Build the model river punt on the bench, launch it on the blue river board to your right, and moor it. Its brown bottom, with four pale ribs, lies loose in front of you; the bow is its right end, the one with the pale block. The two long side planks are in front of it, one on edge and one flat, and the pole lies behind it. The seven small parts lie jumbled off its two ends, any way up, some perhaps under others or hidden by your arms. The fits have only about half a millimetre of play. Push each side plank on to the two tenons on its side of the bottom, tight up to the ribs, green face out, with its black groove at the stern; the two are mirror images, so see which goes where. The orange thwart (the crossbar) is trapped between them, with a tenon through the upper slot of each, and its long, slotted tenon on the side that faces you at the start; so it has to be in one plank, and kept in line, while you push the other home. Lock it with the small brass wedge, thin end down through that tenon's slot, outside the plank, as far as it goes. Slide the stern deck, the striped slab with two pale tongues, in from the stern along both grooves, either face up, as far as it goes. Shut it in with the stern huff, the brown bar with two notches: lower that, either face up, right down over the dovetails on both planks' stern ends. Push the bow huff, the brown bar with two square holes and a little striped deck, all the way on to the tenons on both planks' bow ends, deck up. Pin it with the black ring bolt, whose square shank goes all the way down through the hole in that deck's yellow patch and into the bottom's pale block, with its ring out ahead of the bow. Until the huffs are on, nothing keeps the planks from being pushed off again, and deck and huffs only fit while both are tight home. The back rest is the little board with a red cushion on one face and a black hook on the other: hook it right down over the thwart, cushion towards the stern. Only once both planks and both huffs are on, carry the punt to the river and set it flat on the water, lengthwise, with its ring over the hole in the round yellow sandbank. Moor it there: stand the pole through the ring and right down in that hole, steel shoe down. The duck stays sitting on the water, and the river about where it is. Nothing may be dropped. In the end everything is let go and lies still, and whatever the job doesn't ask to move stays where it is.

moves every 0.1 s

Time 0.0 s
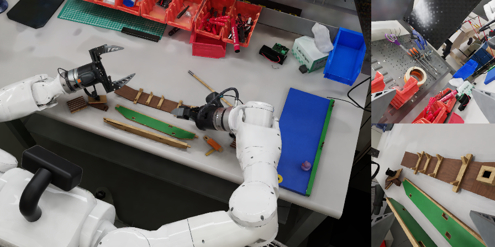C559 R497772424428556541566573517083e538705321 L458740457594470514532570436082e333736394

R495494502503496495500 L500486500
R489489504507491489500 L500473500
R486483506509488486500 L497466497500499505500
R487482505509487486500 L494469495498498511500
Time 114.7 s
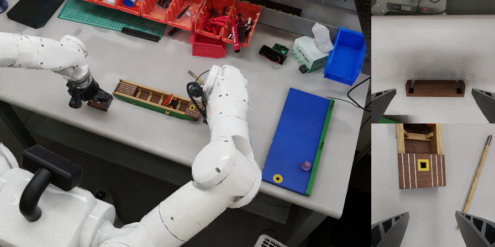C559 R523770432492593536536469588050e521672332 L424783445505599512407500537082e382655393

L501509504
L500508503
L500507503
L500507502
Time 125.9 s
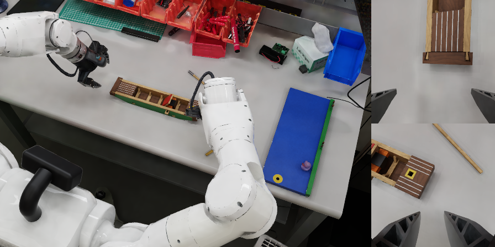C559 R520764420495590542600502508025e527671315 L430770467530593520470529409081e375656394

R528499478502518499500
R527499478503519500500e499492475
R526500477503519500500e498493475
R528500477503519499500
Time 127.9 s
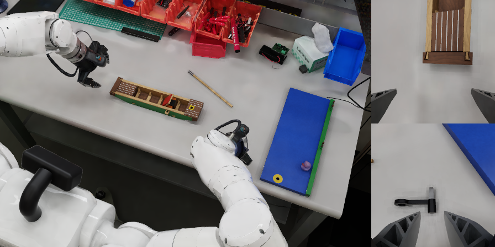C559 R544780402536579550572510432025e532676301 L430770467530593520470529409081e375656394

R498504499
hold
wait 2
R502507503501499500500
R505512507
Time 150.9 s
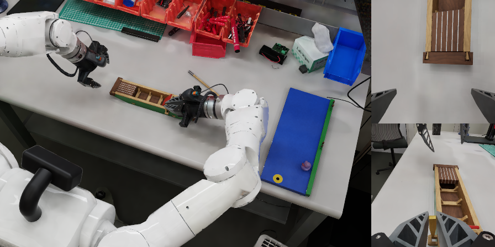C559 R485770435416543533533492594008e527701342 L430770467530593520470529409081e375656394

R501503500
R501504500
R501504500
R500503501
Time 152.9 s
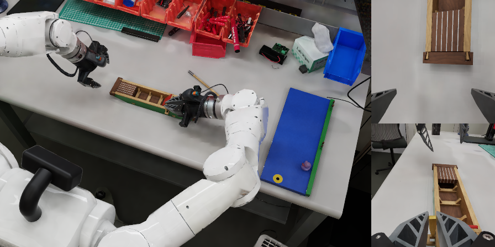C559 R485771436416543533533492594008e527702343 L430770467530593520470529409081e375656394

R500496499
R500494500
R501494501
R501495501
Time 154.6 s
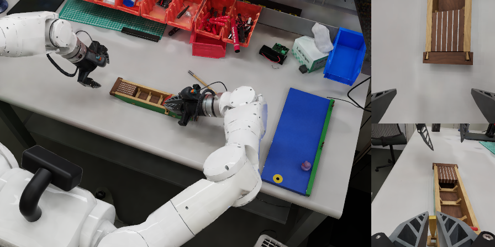C559 R485769435417546533533492594008e527699342 L430770467530593520470529409081e375656394

R501503499
R501504499
R501504499
R501503500
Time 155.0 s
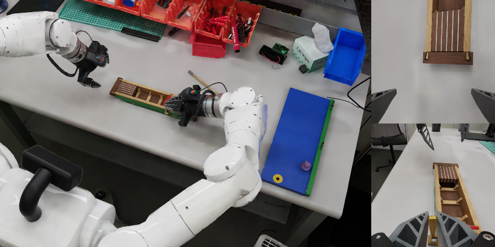C559 R485770435417545533533492594008e527699342 L430770467530593520470529409081e375656394

R501504500
R501504500
R501505500
R501505500
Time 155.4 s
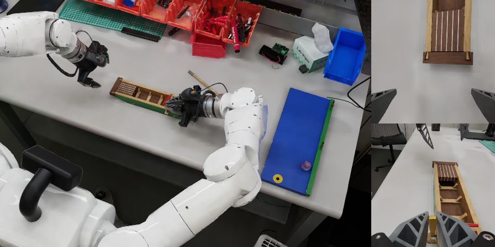C559 R485770435417546533533492594008e527700342 L430770467530593520470529409081e375656394

R500504500
R500503501
R499503500
R499502500
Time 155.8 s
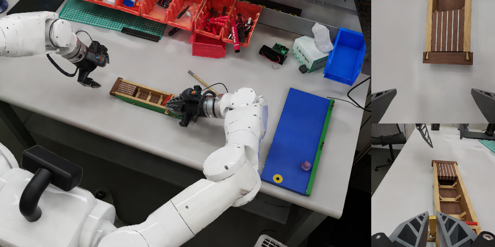C559 R486771436418546533533492594008e527700343 L430770467530593520470529409081e375656394

R499502499
R499502499
R499502499
R499502500
R499502500
R499502499
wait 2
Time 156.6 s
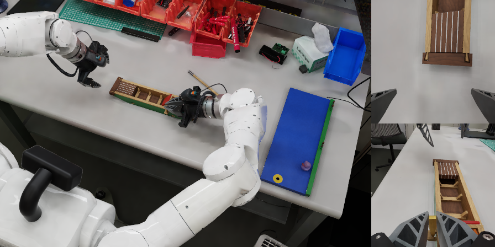C559 R485772435417546533533492594008e527701343 L430770467530593520470529409081e375656394

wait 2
R500502501
R499505501
R499508501
R499508501
R499507501
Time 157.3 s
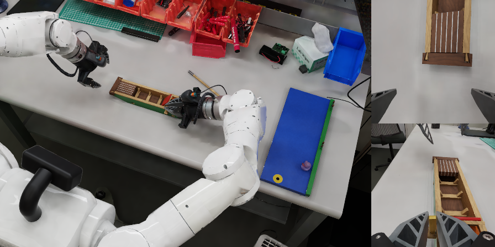C559 R485774436418546533534492594008e527702343 L430770467530593520470529409081e375656394

R499506500
R500506499
R500505498
R500504498
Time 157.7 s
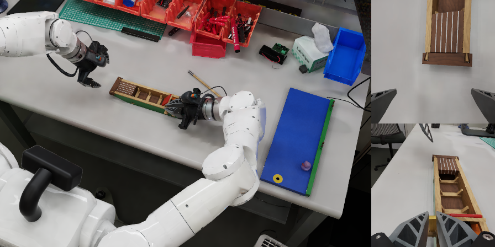C559 R485775436417546533534492594008e527703344 L430770467530593520470529409081e375656394

R499503498
R499503498
R500503498
R500503498
R500503498
R500502498
R500502498
R500502498
R500502499
R499502499
R500502499
R500502499
R500502499
R500502499500500500514
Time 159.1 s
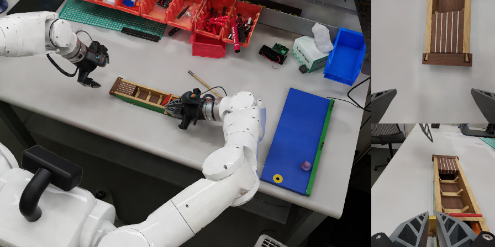C559 R485775436417545534534492594007e527703344 L430770467530593520470529409081e375656394

R500502499500500500509
R500501499500500500506
R500496503
R500496503
R500497502
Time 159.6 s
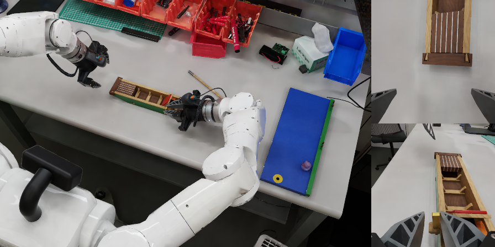C559 R485777435417546533533492594017e527703343 L430770467530593520470529409081e375656394

R509489499500500498500
R518481496499500497500
R513474504496501490500
R502473512493502485500
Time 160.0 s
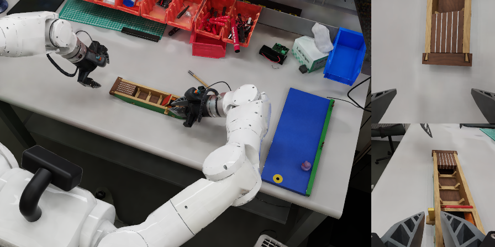C559 R490770435422555531534495594017e526697343 L430770467530593520470529409081e375656394

R488476520493500483540
R485486523492500483540
R485501522492500483540
R487509517494499485535
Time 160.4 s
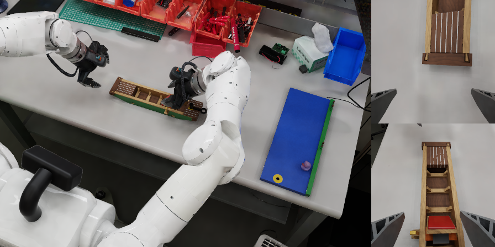C559 R485767443437574524534498594067e515688351 L430770467530593520470529409081e375656394

R491512512495499489523
R495511508496500492509
R497512505497500493500
R497511503498500494500
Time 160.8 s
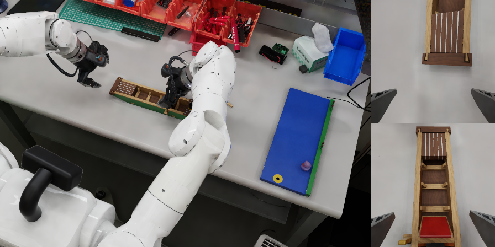C559 R483771446446582520534499594082e509688356 L430770467530593520470529409081e375656394

R498509503498500496500
R498508503498500496500
R498509503498500496500
R498508503498500496500
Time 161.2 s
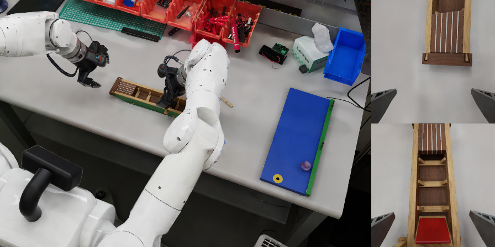C559 R482774447451585518535500594082e506689358 L430770467530593520470529409081e375656394

R499507502498500496500
R499504501
R499502500
hold
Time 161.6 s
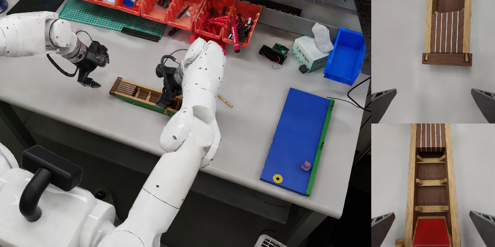C559 R482775448453587517535500594082e504690360 L430770467530593520470529409081e375656394

hold
R496510501
R492519503
R488523503
R488522503
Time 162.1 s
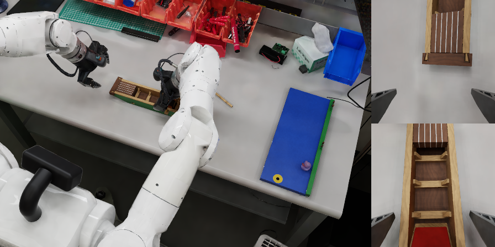C559 R480781449453587517535500594082e503692361 L430770467530593520470529409081e375656394

R491515502
R494510502
R497504502
R498502501
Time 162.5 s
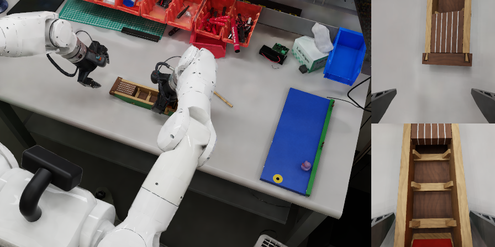C559 R477786449453587517535500594082e502695363 L430770467530593520470529409081e375656394

hold
hold
R499500501500501501460
R499500501500501501460
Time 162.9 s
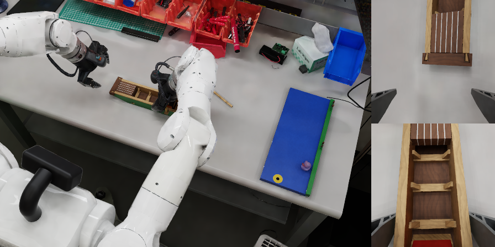C559 R477786449453587517535500594068e502695363 L430770467530593520470529409081e375656394

R499500500500500500460
R500500500500500500460
R500500500500500500460
R500499500500500500460
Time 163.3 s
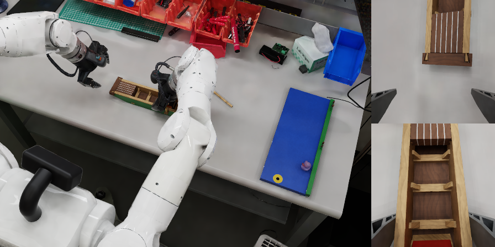C559 R477786449453587517535500594066e502695362 L430770467530593520470529409081e375656394

R500493500
R500486500
R508478499500503499490
R516474498500507499490
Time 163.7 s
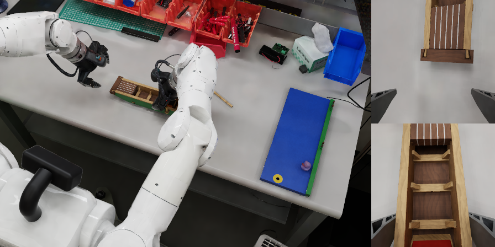C559 R479782448454587517538502593066e503692361 L430770467530593520470529409081e375656394

R527479496499511498490
R534485493498513497490
R532490493499511498490
R531491493499511498490
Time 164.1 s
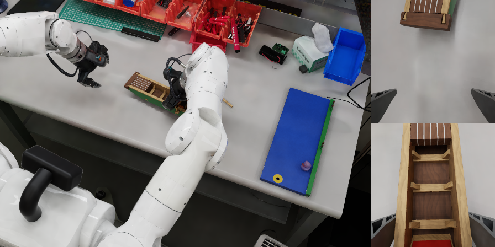C559 R491778445461590521552503585066e508686356 L430770467530593520470529409081e375656394

R534494492499513498490
R531494493499512498490
R531494492499512499490
R533494492499513498490
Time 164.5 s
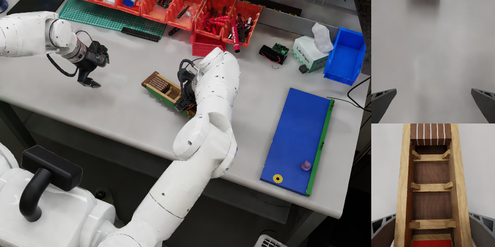C559 R503777441468591524566504575066e512682351 L430770467530593520470529409081e375656394

R532494493500512498490
R531494493500512499490
R533494491500514499490
R532495492500513498490
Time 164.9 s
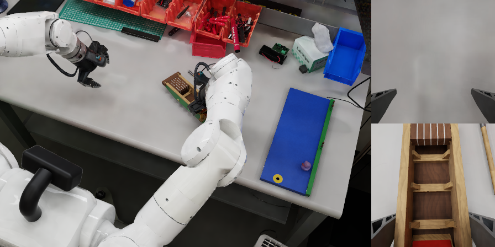C559 R516777437475593528579503561066e516680345 L430770467530593520470529409081e375656394

R531494493501512499490
R532494493501513499490
R531495492501512499490
R531494492501512499490
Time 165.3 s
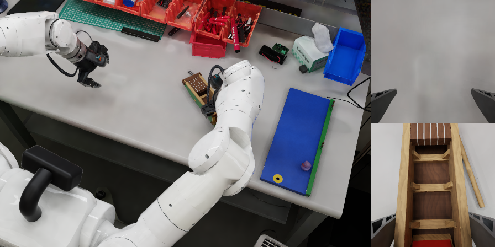C559 R528777433482593532588501547066e520679340 L430770467530593520470529409081e375656394

R533494492501514499490
R531494493501512499490
R530495493502512500490
R534495492503514499490
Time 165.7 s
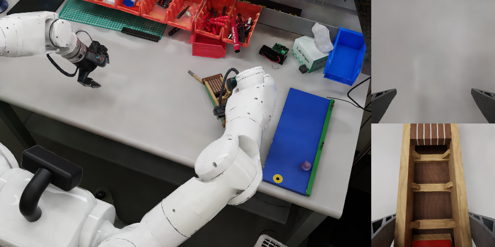C559 R541776430489593535595499530066e523679335 L430770467530593520470529409081e375656394

R532495492502512499490
R530494492502512500490
R533494493503514500490
R533494493503512499490
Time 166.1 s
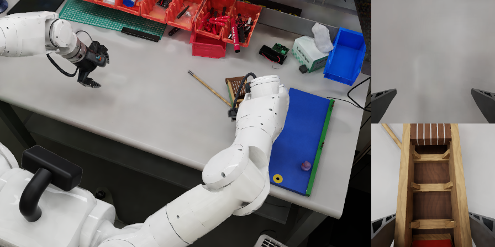C559 R554776425497592538599498512066e527679330 L430770467530593520470529409081e375656394

R531495492503512500490
R534494492503514500490
R533494493503513499490
R532494493504512499490
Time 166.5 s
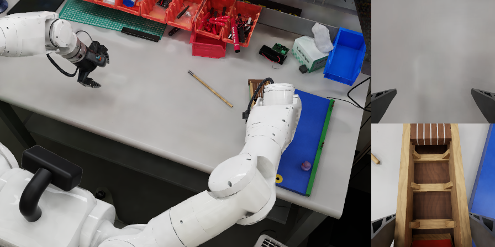C559 R565775422504592540600497497066e529680327 L430770467530593520470529409081e375656394

R533494492505513500490
R532495492504512500490e503500494
R532496493504512500490e502501496
R531495494504511499490
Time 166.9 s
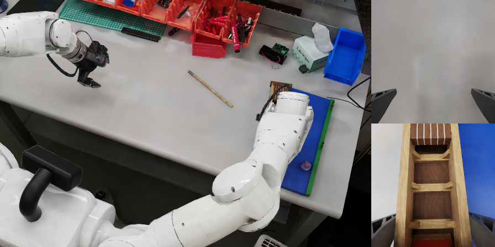C559 R578775418512589543597498478066e531682323 L430770467530593520470529409081e375656394

R529495495504510500490
R520497496503507500490
R515502498503505500490
R511505499503504500490
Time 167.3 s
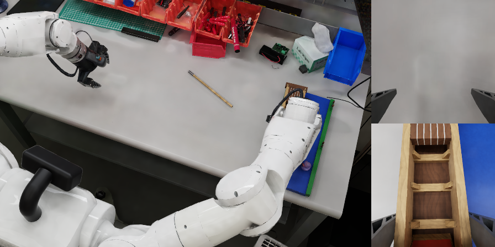C559 R585776416515588545595499469066e532684322 L430770467530593520470529409081e375656394

R511506499502504500490
R509503500502503500490
R507501501502503500490
R507500502502502500490
